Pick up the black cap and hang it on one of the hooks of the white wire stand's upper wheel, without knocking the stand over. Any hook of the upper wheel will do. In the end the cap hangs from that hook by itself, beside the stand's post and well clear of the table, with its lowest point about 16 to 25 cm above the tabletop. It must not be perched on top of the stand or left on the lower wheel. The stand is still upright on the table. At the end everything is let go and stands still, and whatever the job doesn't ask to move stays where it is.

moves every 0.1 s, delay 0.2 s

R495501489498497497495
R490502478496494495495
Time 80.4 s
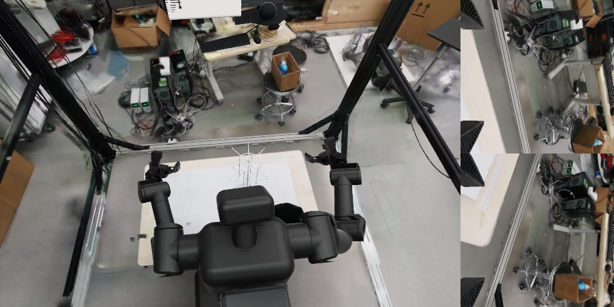C558 R604818457467559573590497543108e601764326 L408817443514557581598501482108e432778315

R487504469495492493486
R486505466494491492488
R486505466494491492492
R486505466494491492488
R486506464494491492491
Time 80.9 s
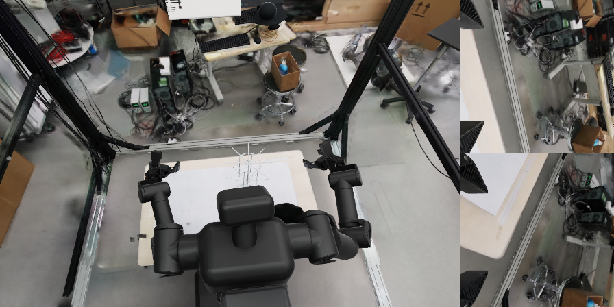C558 R597819442465570562582491556093e606763317 L408817443514557581598501482108e432778315

R486505466494492492493
R486505466494492492488
R486505465494491492490
R487505465494491493493
R486505465494491493488
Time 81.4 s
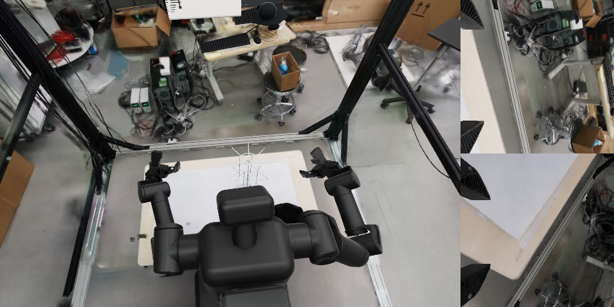C558 R591821427467580551573487567079e612759310 L408817443514557581598501482108e432778315

R486505464493491492490
R486505465493491492493
R486505466494491492489
R485505464494491492490
R485505465494491493493
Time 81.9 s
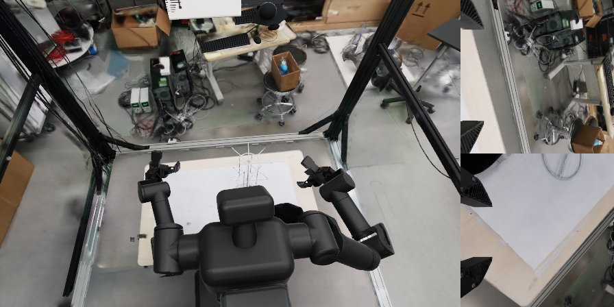C558 R584822411472588537561487578066e617753306 L408817443514557581598501482108e432778315

R485505466494491493488
R485506465494491492490
R484505467494491493493
R483505467494491493495
R483504467494490492500
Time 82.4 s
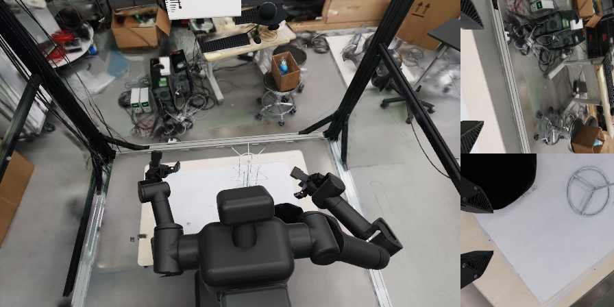C558 R576825393480595522546489588050e622747308 L408817443514557581598501482108e432778315

R483503468494491493500
R483503470494491493500
R482504471494491493500
R482503474495491494500
R488501484497494496500
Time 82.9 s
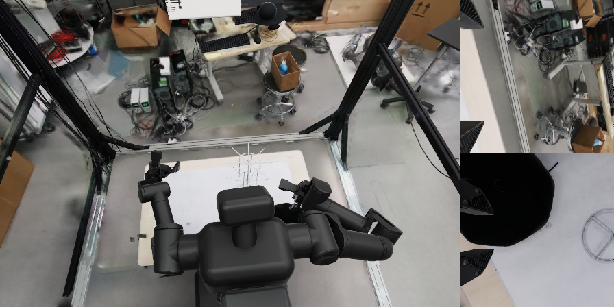C558 R568827379490599510532494594047e623745314 L408817443514557581598501482108e432778315

R490501487498495497500
R491502487498496496500
R490502486497496497500
R490501490498496498500
R493500493499497498500
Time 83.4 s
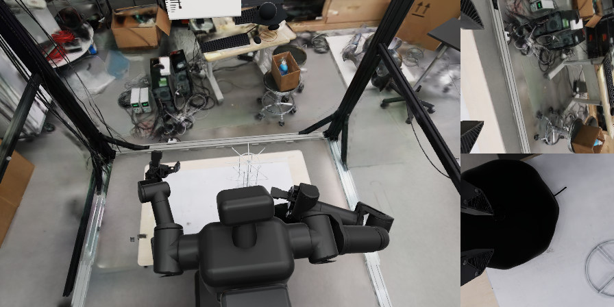C558 R563829370496600503523498597047e621745322 L408817443514557581598501482108e432778315

R494500493498497498500
R494500494498498498500
R494500495499498499500e495505504
R494501494499498499500e495508500
R497503493
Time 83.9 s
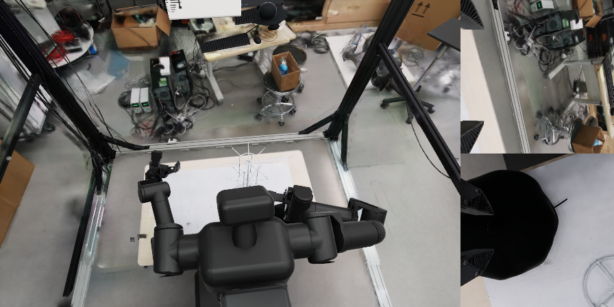C558 R560828368499600501519499598047e619747326 L408817443514557581598501482108e432778315

R499504493
R500502497
R500501498
R501501498
R501502498
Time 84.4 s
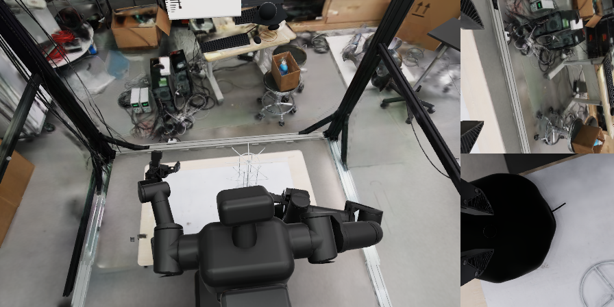C558 R559829367499600501519499598047e618748325 L408817443514557581598501482108e432778315

hold
hold
hold
hold
R500504498
R500509496500499499500
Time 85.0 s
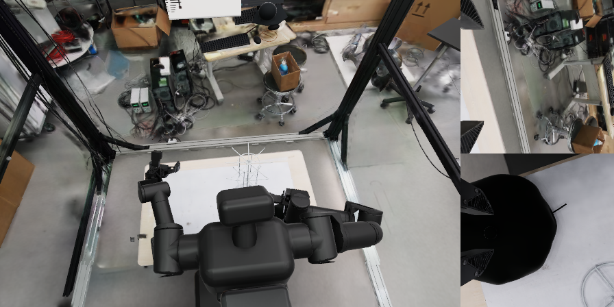C558 R559829366500600500519500598047e617749325 L408817443514557581598501482108e432778315

R500512495
R500513496
R500511498
R500506499e498507490
R500505499e498507489
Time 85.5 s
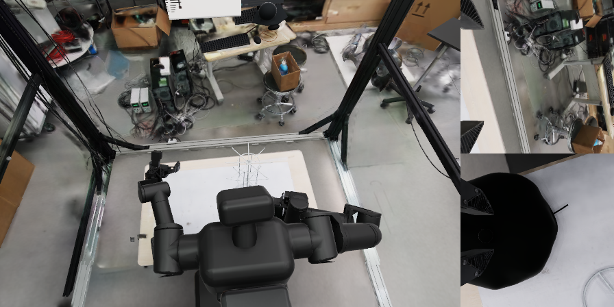C558 R559834365501600501518499598047e616751323 L408817443514557581598501482108e432778315

R500508497
R501508498
R500506500
R500505499500500500492
R500504500500500501492
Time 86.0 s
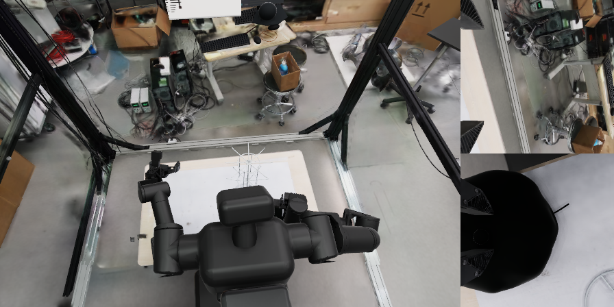C558 R559837365501600500518500598047e615754320 L408817443514557581598501482108e432778315

R500502499500500500460e499504492
R501500500500500500460e498504495
R499502498499500500471
R501501499499500500480
R501501499500500500480
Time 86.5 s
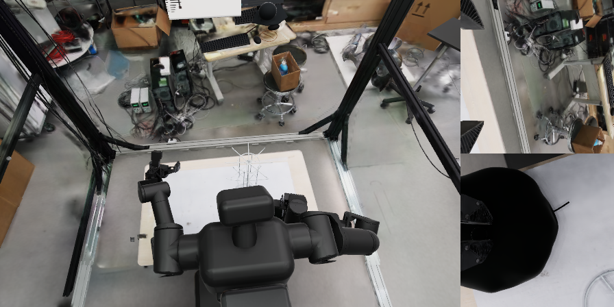C558 R559838365500600501518499598022e615755318 L408817443514557581598501482108e432778315

R501501499500500500480
hold
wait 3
R502491497502501503490
R503481495504502507490
R505470490506504511490
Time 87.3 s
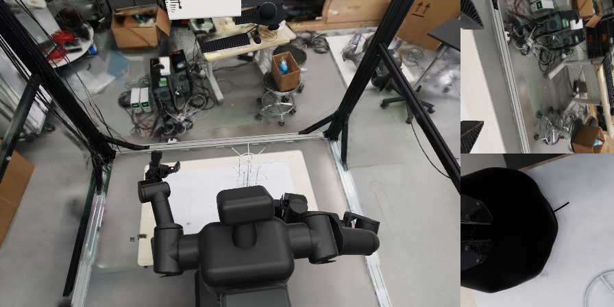C558 R559837365498600502518499598022e616753313 L408817443514557581598501482108e432778315

R507465487508505513490
R510464484509505514490
R512466482508506514490e500468405
R513467481509507515490e484468396
R516468481509507514490e470465399
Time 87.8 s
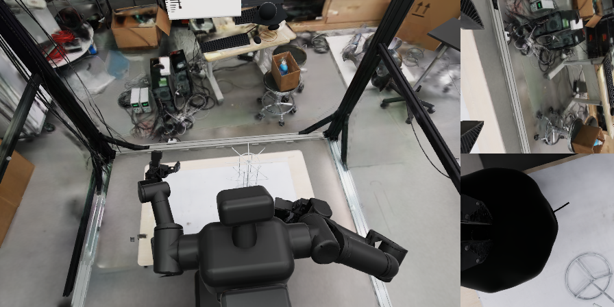C558 R559821361475595517525489596022e620742286 L408817443514557581598501482108e432778315

R517472482507507512490
R512473487508507512490
R510474490508507513490
R510476490508506513490
R508476493508506513490
